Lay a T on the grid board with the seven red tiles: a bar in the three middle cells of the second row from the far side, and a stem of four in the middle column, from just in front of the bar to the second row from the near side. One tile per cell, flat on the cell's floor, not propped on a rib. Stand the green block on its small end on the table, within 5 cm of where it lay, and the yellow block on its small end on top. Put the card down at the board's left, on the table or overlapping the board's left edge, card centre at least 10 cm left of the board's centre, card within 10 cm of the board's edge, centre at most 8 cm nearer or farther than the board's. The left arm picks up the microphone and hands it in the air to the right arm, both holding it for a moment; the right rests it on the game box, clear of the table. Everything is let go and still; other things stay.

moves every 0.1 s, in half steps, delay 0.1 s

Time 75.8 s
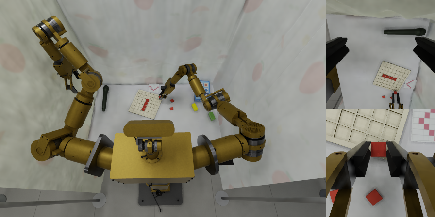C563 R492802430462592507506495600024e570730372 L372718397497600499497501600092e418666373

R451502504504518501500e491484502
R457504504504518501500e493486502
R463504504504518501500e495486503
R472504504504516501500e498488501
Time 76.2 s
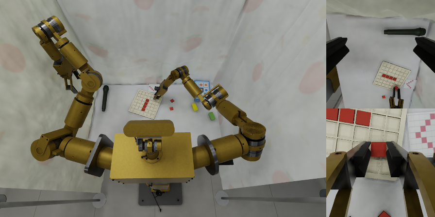C563 R482803431462591515522493597024e568727373 L372718397497600499497501600092e418666373

R478504504504512501500e498490501
R484504504504510501500e498492501
R489502503502506501500e498494501
R495502503500502500500e498496501
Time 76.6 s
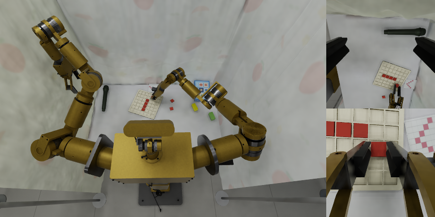C563 R477804431463590521532491594024e568725373 L372718397497600499497501600092e418666373

Re500498500
hold
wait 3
R498506499e501502498
R496520501e495500496
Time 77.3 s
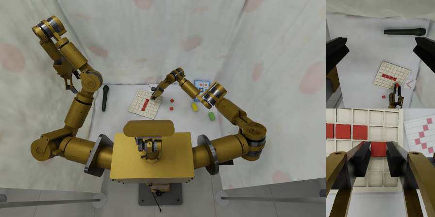C563 R477804432463590521532491594024e567724373 L372718397497600499497501600092e418666373

R496524499e493500496
R499514498e496500499
R498504499
hold
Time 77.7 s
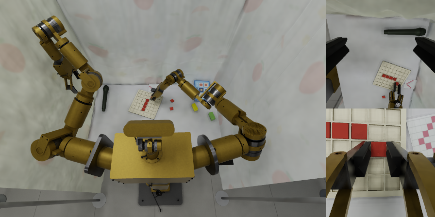C563 R476808432463590521532491594024e566724373 L372718397497600499497501600092e418666373

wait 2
Re500500500
R497502497e498500499
R497502497e498498499
Re498498499
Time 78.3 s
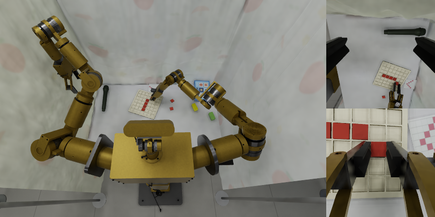C563 R476808431463590521532491594024e566724372 L372718397497600499497501600092e418666373

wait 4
R500500500e500500500
R499502498e500500500
R499502498e500500500
Re500500500
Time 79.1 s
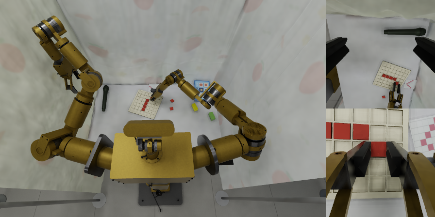C563 R475808431463590521532491594024e566724372 L372718397497600499497501600092e418666373

hold
hold
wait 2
R500500500500500500514
R500500500500500500512
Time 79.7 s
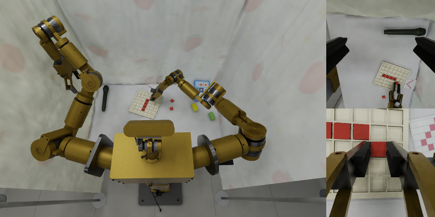C563 R475808431463590521532491594026e566724372 L372718397497600499497501600092e418666373

R500500500500500500508
hold
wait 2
R500490500
R500480500
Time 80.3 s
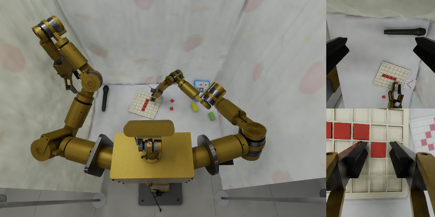C563 R475808431463590521532491594035e567724373 L372718397497600499497501600092e418666373

R517454491
R536430484
R526456497
R508490507
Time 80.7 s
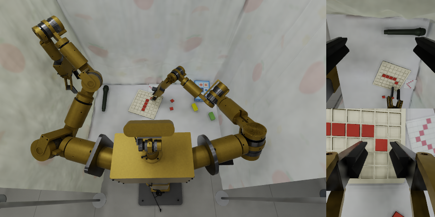C563 R479798428463590521532492594035e571724375 L372718397497600499497501600092e418666373

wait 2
R501500498e500500500
R501504490496496501500e501506498
R503508482493492502500e502514494
R506510473490490505500e506524493
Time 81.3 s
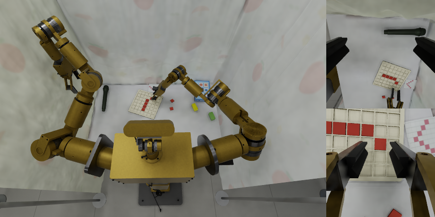C563 R480798427462591519530493595035e572724375 L372718397497600499497501600092e418666373

R510514467488486507500e509530490
R513516464485484508500e510534488
R515514463486482512500e512538487
R519514464485480514500e517542484
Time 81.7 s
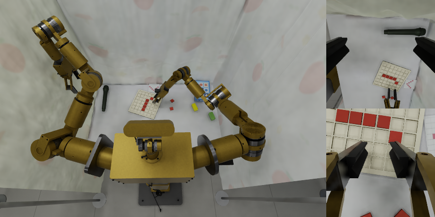C563 R482800420456589506517502598035e574731373 L372718397497600499497501600092e418666373

R529516467487482517500e516542482
R533512468488482519500e521548479
R542514473490482520500e521544479
R546512478493484523500e523544478
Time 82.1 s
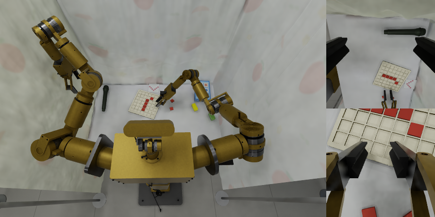C563 R488803413445583490499512599035e578740369 L372718397497600499497501600092e418666373

R553512484497486524500e526546476
R558512488498490522500e528542475
R560514489499492523500e528540477
R562514494504492522500e526538475
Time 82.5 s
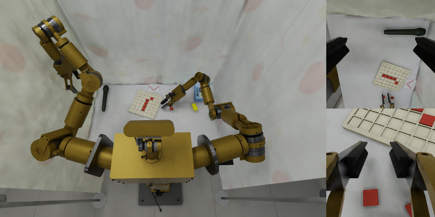C563 R499804410432571481485511598035e583748365 L372718397497600499497501600092e418666373

R562514494505494518500e526532476
R558512494506498516500e523530478
R554512495506498514500e521526479
R545512497505500510500e517520484
